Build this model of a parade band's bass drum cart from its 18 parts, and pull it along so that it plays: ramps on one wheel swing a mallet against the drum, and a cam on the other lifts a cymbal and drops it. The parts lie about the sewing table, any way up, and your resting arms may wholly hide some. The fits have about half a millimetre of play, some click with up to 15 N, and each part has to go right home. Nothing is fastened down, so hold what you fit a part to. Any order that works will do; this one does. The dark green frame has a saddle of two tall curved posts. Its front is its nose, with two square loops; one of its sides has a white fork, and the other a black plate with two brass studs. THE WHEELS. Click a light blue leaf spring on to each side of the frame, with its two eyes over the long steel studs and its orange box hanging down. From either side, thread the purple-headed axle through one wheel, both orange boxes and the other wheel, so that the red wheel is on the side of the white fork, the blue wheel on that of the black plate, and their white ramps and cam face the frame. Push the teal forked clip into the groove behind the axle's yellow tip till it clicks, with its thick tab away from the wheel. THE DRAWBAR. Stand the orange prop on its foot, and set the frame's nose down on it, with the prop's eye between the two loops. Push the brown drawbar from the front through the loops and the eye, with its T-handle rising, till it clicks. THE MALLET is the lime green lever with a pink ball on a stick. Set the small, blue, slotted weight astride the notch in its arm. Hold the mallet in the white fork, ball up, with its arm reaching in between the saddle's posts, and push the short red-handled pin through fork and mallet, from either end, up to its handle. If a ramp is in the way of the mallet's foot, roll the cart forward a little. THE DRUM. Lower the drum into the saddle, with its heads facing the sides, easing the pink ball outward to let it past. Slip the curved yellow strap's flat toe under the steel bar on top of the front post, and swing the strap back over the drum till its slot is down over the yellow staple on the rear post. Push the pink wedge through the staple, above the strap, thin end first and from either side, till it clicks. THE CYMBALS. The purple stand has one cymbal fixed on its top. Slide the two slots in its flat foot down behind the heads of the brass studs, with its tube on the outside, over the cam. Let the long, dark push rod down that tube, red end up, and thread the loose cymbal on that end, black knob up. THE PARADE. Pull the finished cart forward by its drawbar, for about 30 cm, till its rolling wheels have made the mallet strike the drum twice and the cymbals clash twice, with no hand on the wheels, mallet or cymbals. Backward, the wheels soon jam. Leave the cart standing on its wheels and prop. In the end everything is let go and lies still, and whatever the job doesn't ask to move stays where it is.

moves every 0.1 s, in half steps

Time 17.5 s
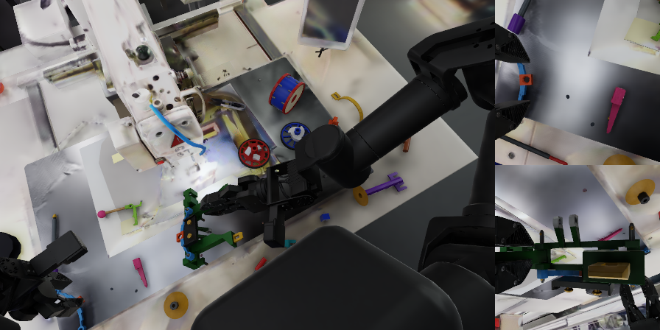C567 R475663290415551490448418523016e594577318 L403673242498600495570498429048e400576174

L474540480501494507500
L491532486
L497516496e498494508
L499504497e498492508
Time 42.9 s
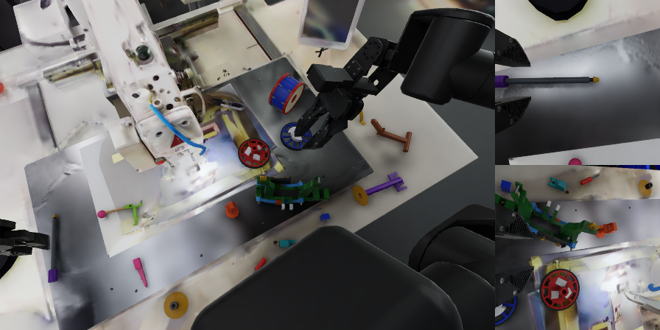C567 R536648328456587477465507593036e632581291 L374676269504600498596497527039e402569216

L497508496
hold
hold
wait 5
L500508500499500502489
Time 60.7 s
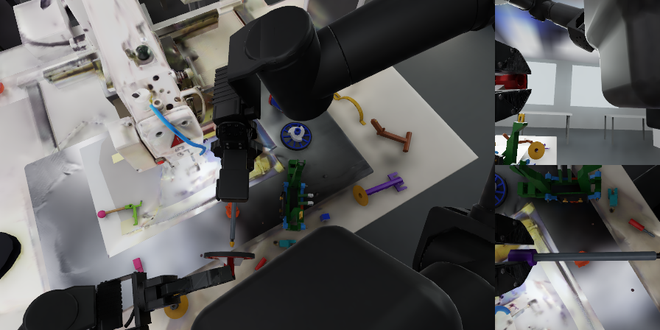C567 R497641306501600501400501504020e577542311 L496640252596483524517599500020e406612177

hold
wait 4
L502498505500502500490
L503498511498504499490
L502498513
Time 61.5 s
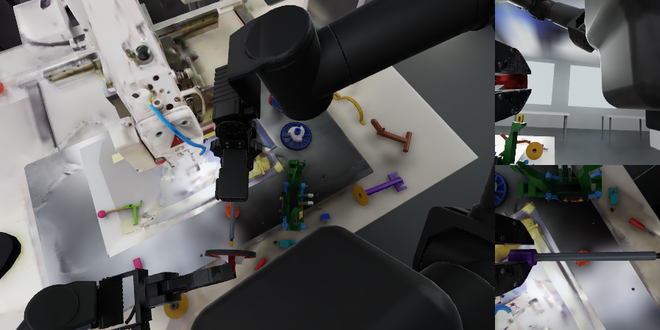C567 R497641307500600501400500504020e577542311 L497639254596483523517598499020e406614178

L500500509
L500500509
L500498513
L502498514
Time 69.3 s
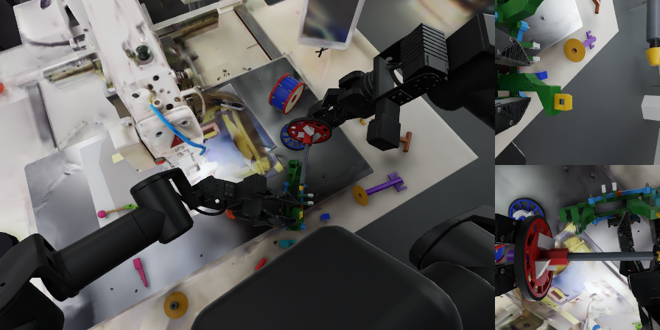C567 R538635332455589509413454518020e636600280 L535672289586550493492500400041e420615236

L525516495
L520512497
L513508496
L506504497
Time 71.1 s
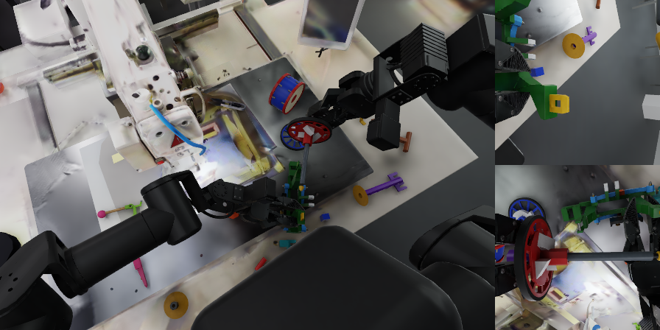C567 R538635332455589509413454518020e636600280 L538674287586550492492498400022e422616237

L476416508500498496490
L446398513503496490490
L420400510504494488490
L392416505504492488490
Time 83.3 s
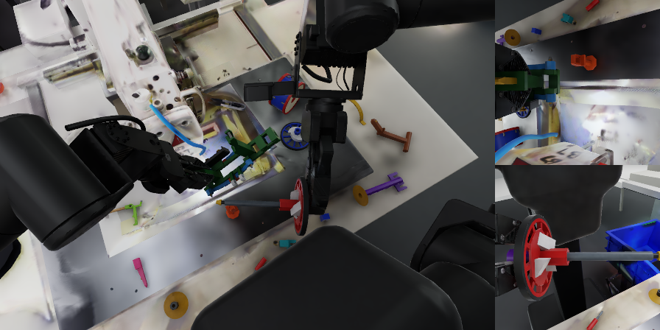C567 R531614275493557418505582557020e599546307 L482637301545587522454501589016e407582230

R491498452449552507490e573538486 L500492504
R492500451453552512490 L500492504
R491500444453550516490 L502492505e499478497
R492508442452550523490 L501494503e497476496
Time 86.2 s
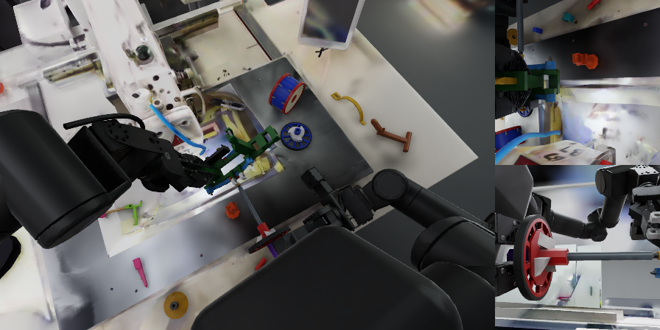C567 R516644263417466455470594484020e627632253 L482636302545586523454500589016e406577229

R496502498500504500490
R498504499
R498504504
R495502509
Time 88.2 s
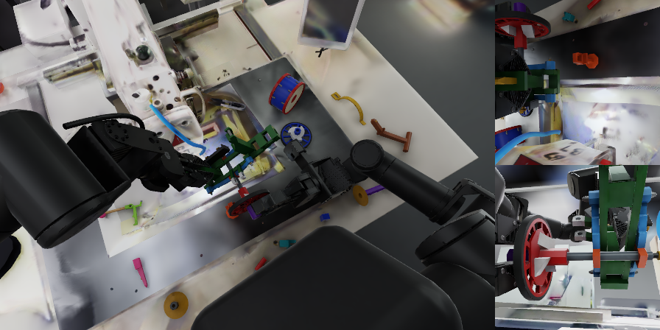C567 R505644282417466456470594484020e617636271 L482636302545586523454500589016e406577229

R489502521
R490502520e496494521
R494502512e502490517
R496502512
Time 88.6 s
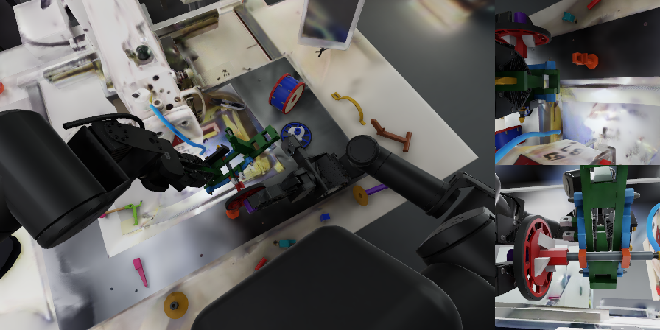C567 R503644286417466456470594484020e615636275 L482636302545586523454500589016e406577229

R495500513
R495500513
R496502512
R494502511
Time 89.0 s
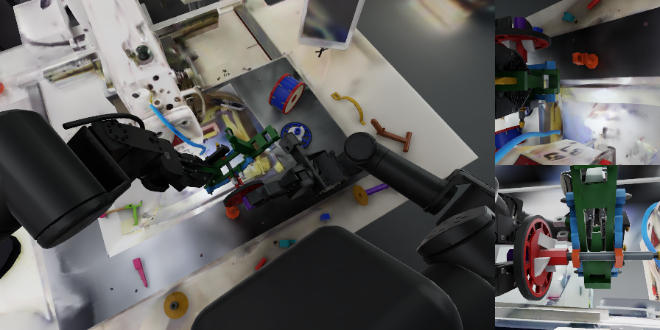C567 R502644288417466456470594484020e614636277 L482636302545586523454500589016e406577229

R495502509
R499500506e503494506
R501502503e507494504
hold
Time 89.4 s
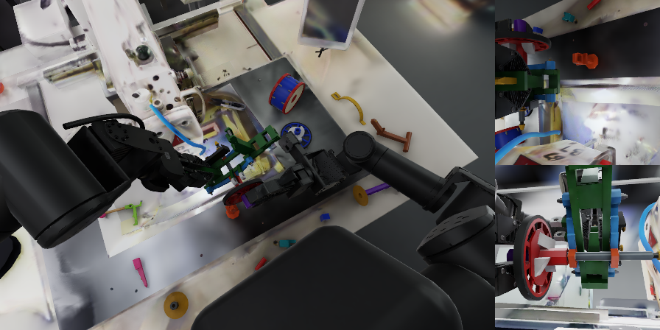C567 R502644288417466456470594484020e614635278 L482636302545586523454500589016e406577229

hold
hold
R499500502501502498514
R499500502501502498512
R502500501500500500510
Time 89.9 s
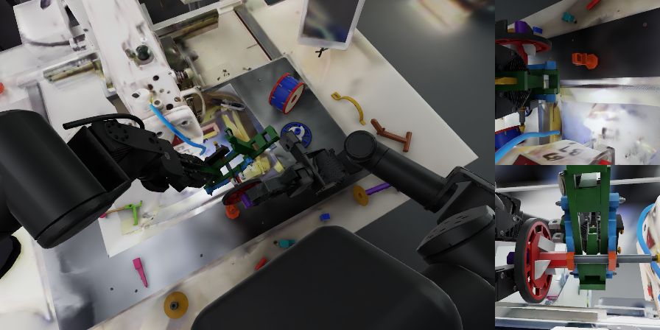C567 R502644289416466457470594485029e614635278 L482637302545587523453500589016e406577229

R501502498
R499504497
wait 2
R509504505
R520508510
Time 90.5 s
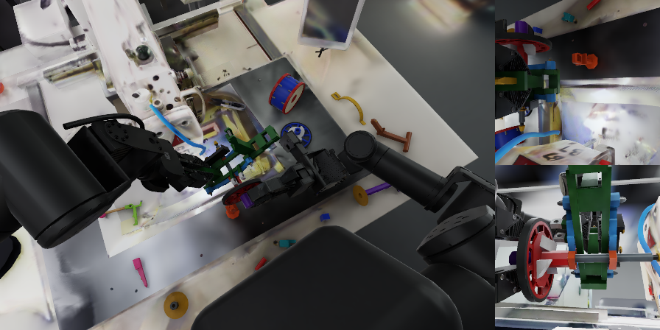C567 R503644289417466456470594484030e614634278 L482637302545586523453500589016e406577229

R539516520
R553522528
R560530540509502496500
R562534546517504493500
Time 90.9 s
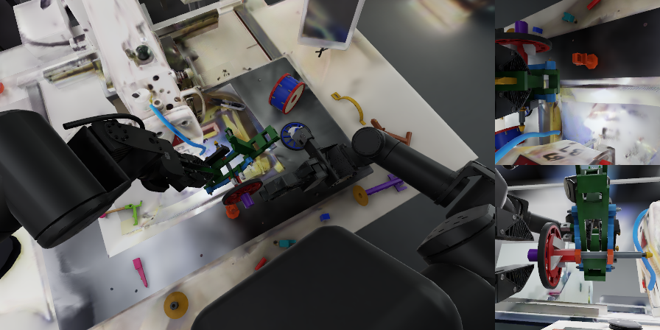C567 R514649295416469455471595488030e618630280 L482636302545586523454500589016e406577229

R559536560535510489540
R555540567549514485540
R554538573558514483540
R553538572564514481540
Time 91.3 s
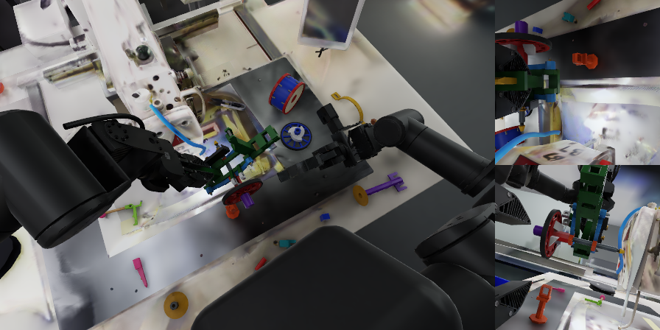C567 R523657308411491456480596520069e625622281 L482636302545586523454500589016e406577229

R553538572567514480539
R554542573565514480528
R555542572564514481514
R553542571564514481500
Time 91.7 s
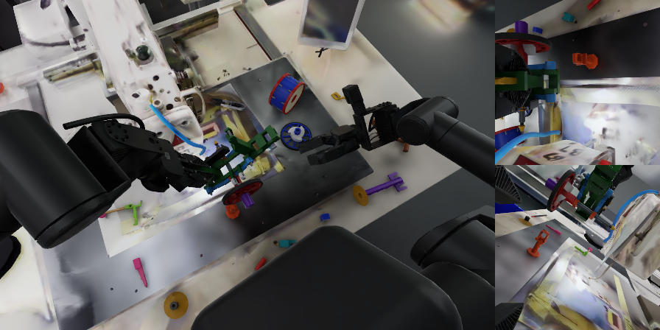C567 R535666326407526472499572569109e633613276 L482636302545586523454500589016e406577229

R554542569562514480500
R553542571562514480500
R553542571564516481500
R553540571564516481500
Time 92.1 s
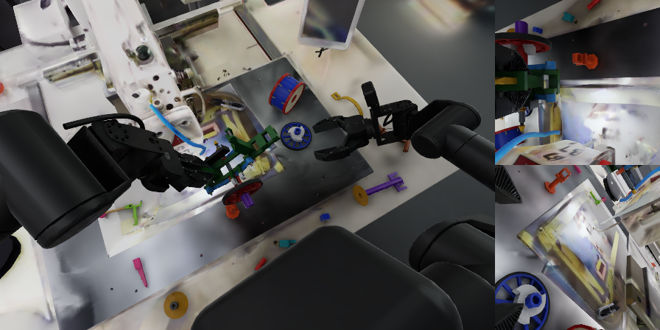C567 R546675342412547500516531594109e636613268 L482636302545586523454500589016e406577229

R543536561555514486500
R532534555548510486500e491536466
R517528536530508491500
R500514522514504498500
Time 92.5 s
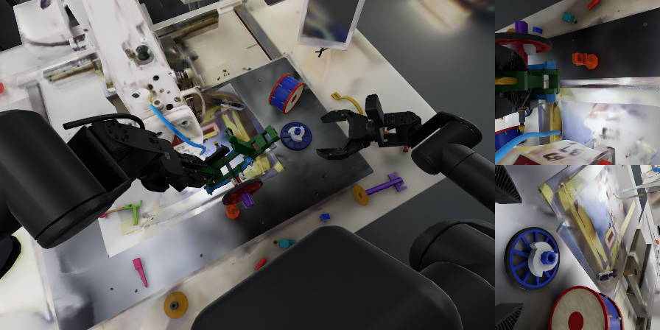C567 R551681351416551519524502597109e636618262 L482636302545586523454500589016e406577229

R496506512507500499500
R500502504
hold
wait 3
R492504503
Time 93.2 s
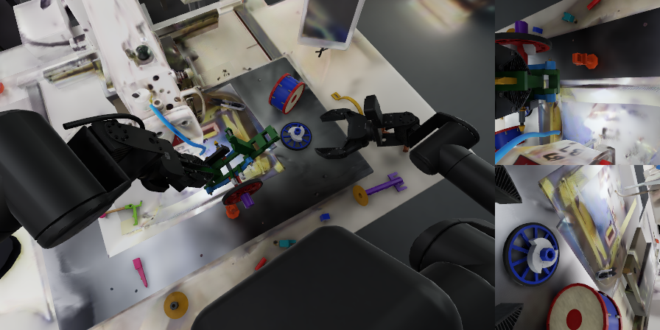C567 R551682353417551521524499597109e635619262 L482636302545586523454500589016e406577229

R483508502
R468516506499500502500
R457524509
R453524512498500504500
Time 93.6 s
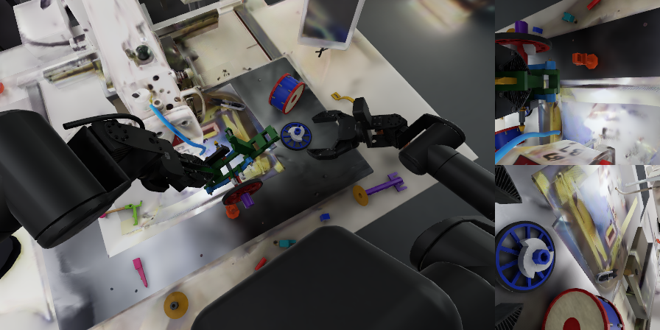C567 R544685354416550521524500597109e632622265 L482636302545586523454500589016e406577229

R453522512
R460520511
R466516509
R476512508
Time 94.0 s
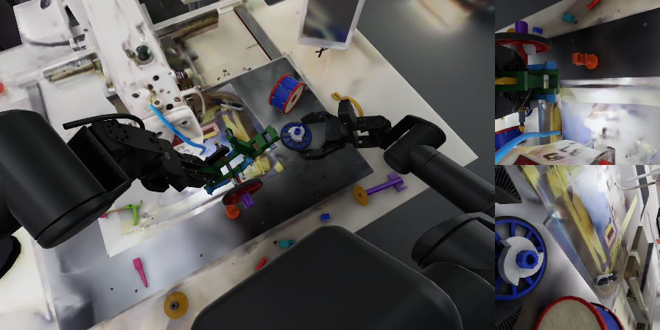C567 R537689355416549521524500597109e628626268 L482636302545586523454500589016e406577229

R484508505
R493504505
R498502504
R499500502500500500460
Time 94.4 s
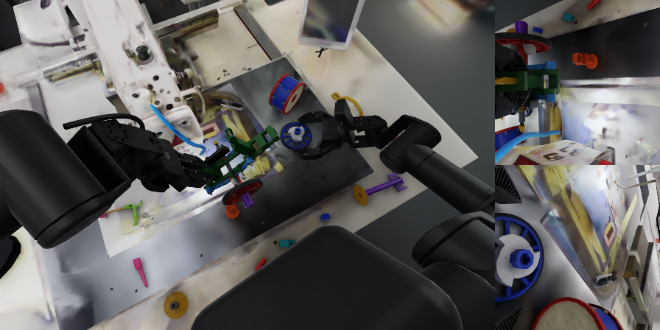C567 R536690356416549521524500597107e627628269 L482636302545586523454500589016e406577229

R500502500500500500460
R500502500500500500460
R500502500500500500460
R500502500500500500460
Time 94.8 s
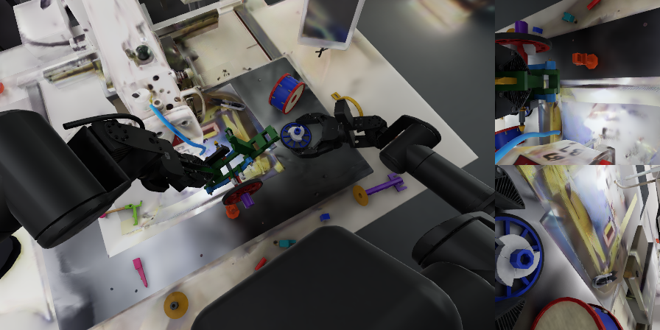C567 R536690356415549521524500597100e627628269 L482636302545586523454500589016e406577229

R500502500500500500460
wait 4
R501490498 L507492486502502496490
R501478498 L515486472504504493490
R492452494508500502490 L528472442508510484490
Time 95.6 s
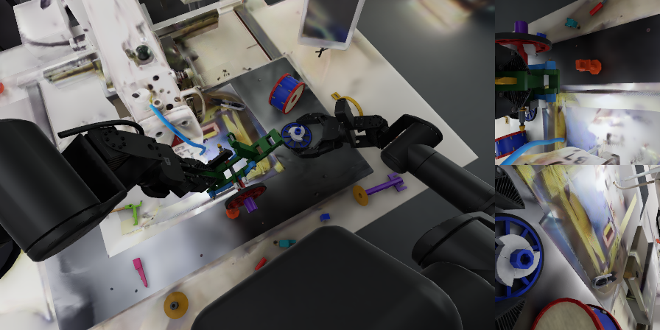C567 R536688356416549521525500597100e628627267 L484634298549584524456500590016e404578225

R482430491515500506490 L538462423512514477490
R463418472532500512490 L542458411511516474490
R450412458548500516490 L541458413508514475490
R437414440554500521490 L530470434506510480490
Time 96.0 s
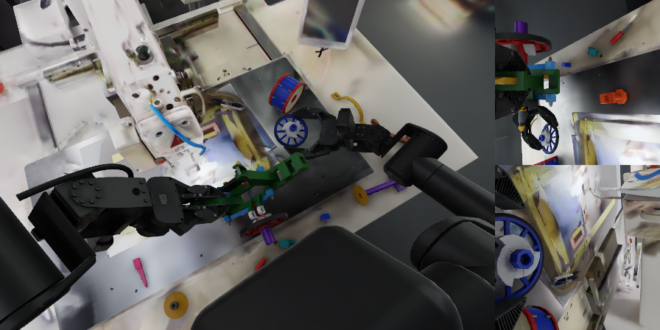C567 R528671351412535534526475593100e630627259 L492626281565572524466500594016e399581210

R433414438560500524490 L521480455505508487490
R429414436560500524490 L508492480503504495490
R431412437560500524490 L503498495
R430408439561500525490
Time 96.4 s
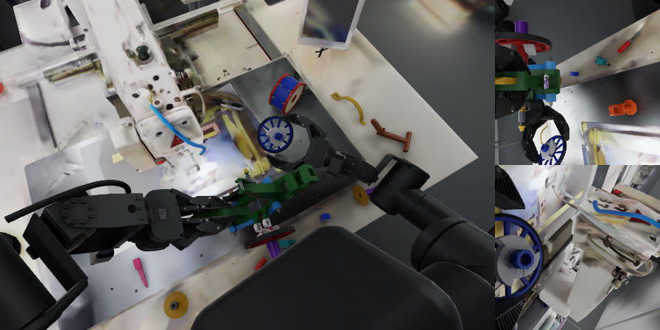C567 R516657340410507542531445577100e626634249 L494624277568570523468500595016e398582205

R430410443561500525490e440554473
R431408446561500525490
R432406449561502525490
R436408446560502524490
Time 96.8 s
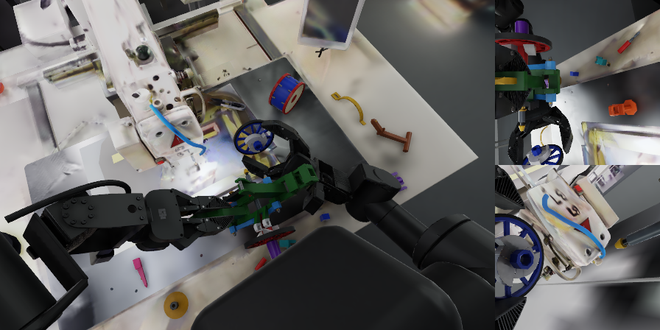C567 R500638326412471537544420541100e612645245 L494624277568570523468500595016e398582205

R438410445558500523490
R460428447544500519490
R478446450531500514490
R493470461514500507490
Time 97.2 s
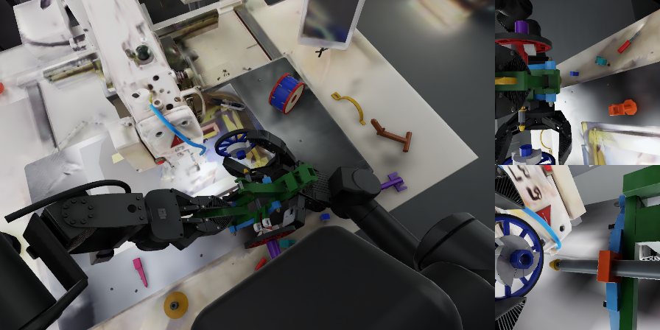C567 R492626315416453526552417518100e604649245 L494624277568570523468500595016e398582205

R503484472e515492492
R507494486e519492499
R505496491
R502494496
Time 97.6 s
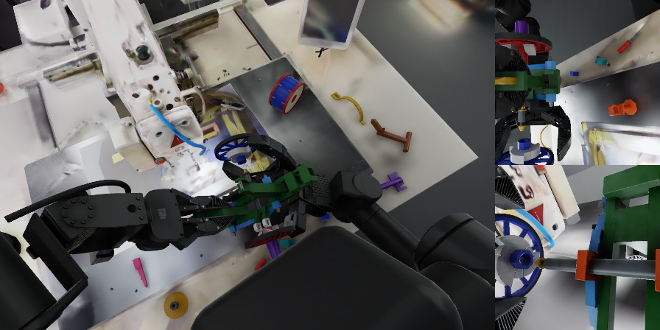C567 R493626313416452526553417518100e605648244 L494624277568570523468500595016e398582205

R503494499
R503494499
R503494499
R502494501
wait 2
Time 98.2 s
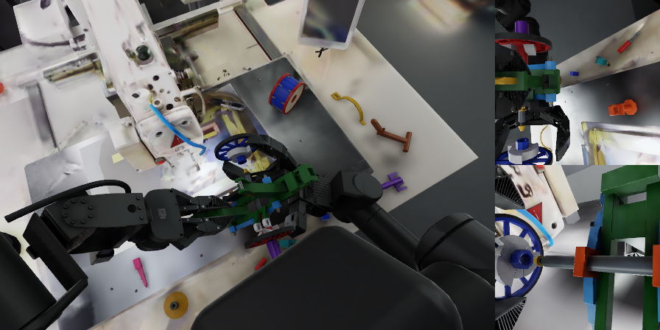C567 R493625313416452526553417518100e605648244 L494624277568570523468500595016e398582205

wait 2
R500500496502498501490
R503500490502496501490
R503500490
R502500492
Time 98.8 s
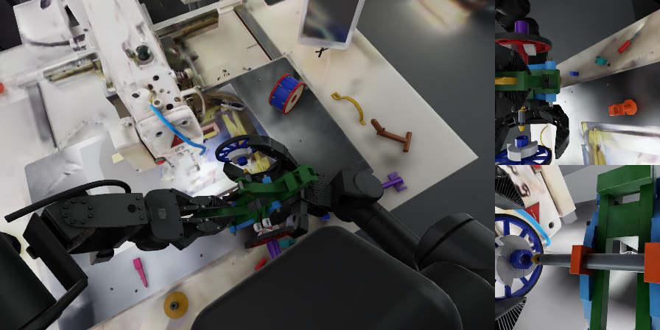C567 R493625311416451524553417518100e606648244 L494624277568570523468500595016e398582205

R503500490
R505502487
R506502485
R504502484
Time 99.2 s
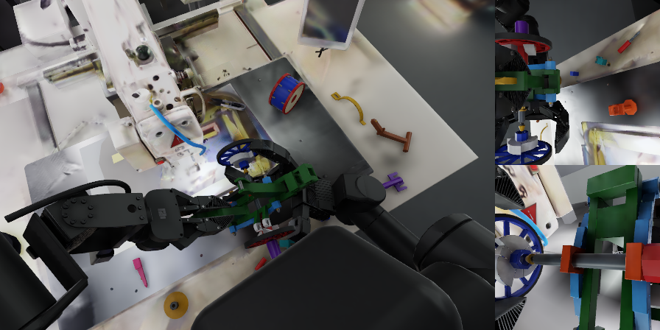C567 R494625309416451524553417518099e607647242 L494624277568570523468500595016e398582205

R504500484
R506500485e513492493
R507500481e516490490
R506504476
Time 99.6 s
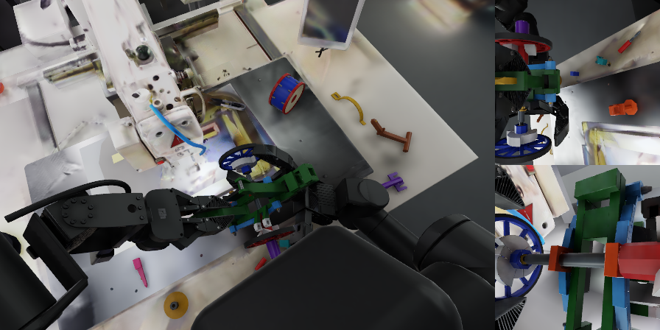C567 R495625306416451524553417517099e609646240 L494624277568569523468500595016e398582205

R507502470
R509502471
R509502473
R508502480
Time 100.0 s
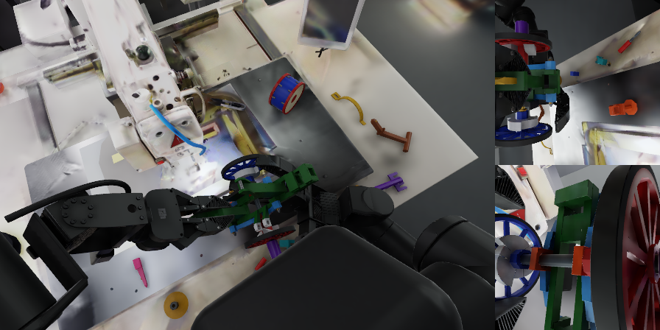C567 R497625300416451523553417518099e611644236 L494624278568569523468500595016e398582205

R507502483
R506500485
R505500487
R505500487
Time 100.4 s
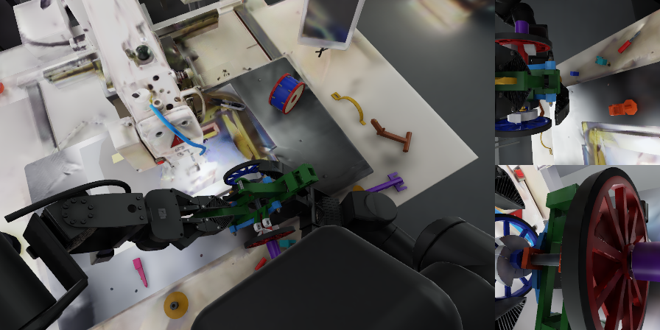C567 R498625298416451524553417518099e612643233 L494624277568569523468500595016e398582205

R505502487
R504500488
R501500494
hold
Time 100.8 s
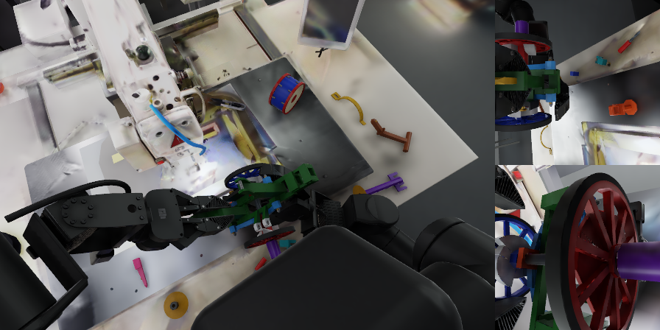C567 R498625296416451524553417518099e613642232 L494624277568569523468500595016e398582205

hold
hold
R500500500500500500514
R500500500500500500510
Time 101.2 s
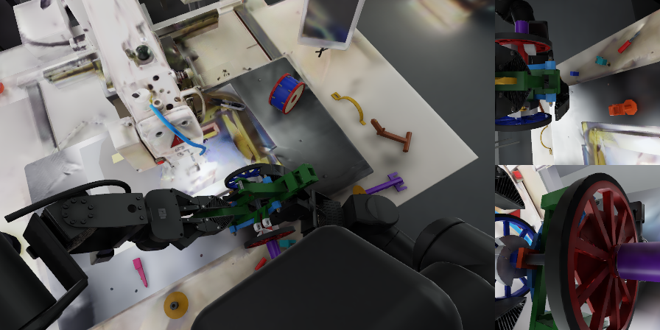C567 R498625296416451524553417518100e613642232 L494624277568569523468500595016e398582205

R500500500500500500509
R500500500500500500505
hold
hold
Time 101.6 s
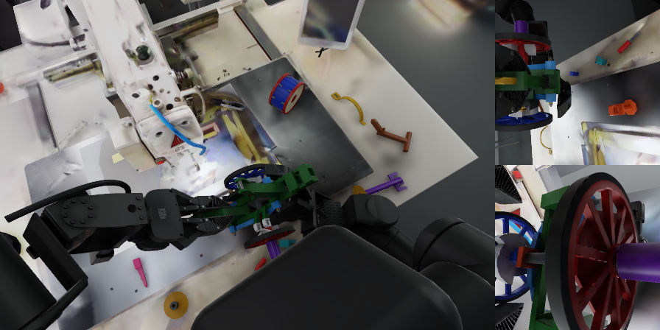C567 R498625296416451524553417518108e613642232 L494624277568570523468500595016e398582205

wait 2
R511506497
R519512494
R537528490
R552538487
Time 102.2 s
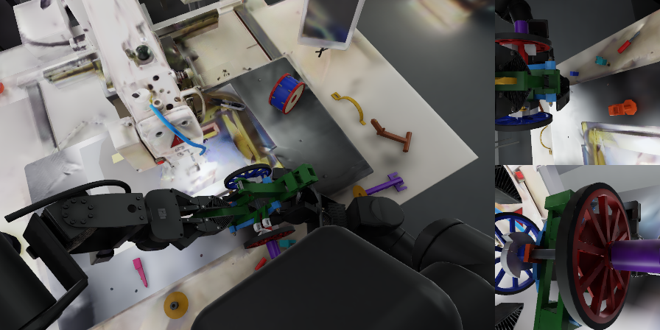C567 R504627294417450523554418517108e616640230 L494624277568570523468500595016e398582205

R561552482489498494500
R560560479482496491500
R559576474465490484460
R556588470449486480460
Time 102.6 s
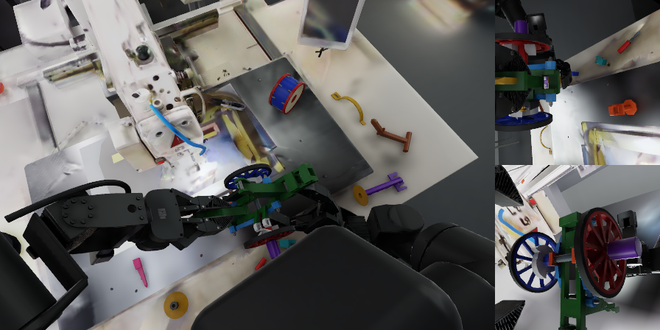C567 R516639290413460528548419535096e625631229 L494624277568570523468500595016e398582205

R554598465440482476460
R553602462437480474460
R553604460437480474475
R553604458435480473485
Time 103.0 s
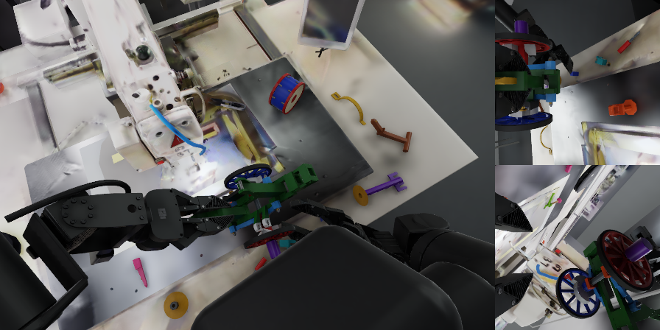C567 R527658285405488528529438573050e636618235 L494624277568570523468500595016e398582205

R553602458434480475494
R553602455436480476500
R553602455437480474500
R553598455437478474500
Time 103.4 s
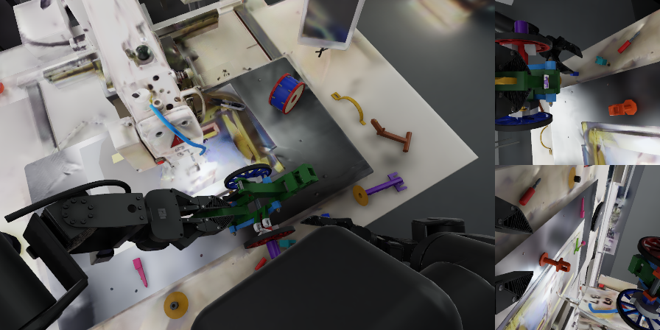C567 R537677277402514514511475596047e642608249 L494624277568570523468500595016e398582205

R535584462448482479500
R517570471459486483500
R499542484478492491500
R490522493491496495500
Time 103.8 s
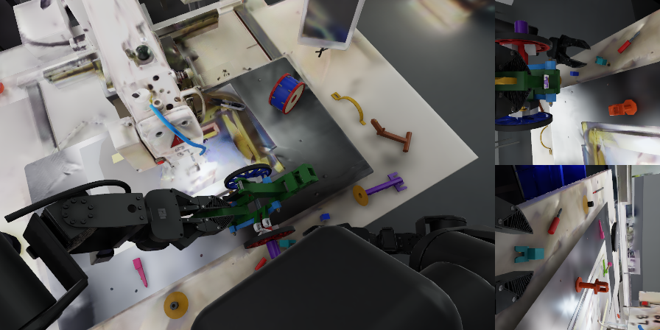C567 R540689273403526502502499600047e641607257 L494624277568570523468500595016e398582205

R492510498
R496502500
hold
hold
hold
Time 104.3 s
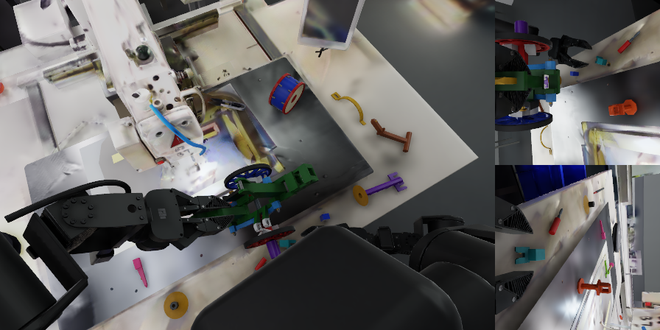C567 R539690273403526501501500600047e641608257 L494624277568570523468500595016e398582205

R491504500500498500488
R485504499500498500488
R470506500502500501490
R458508498
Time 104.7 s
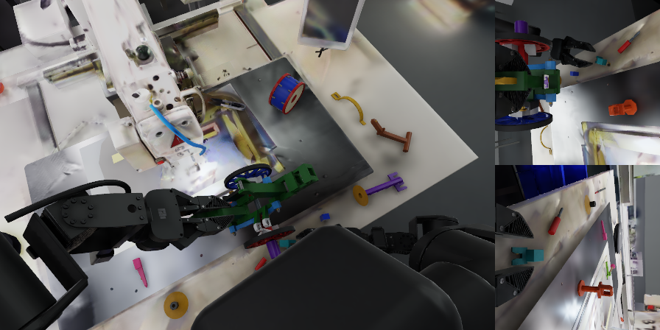C567 R535691272404526501501500600036e640610256 L494624277568570523468500595016e398582205

R453508500
R456506502
R463506501
R468504501
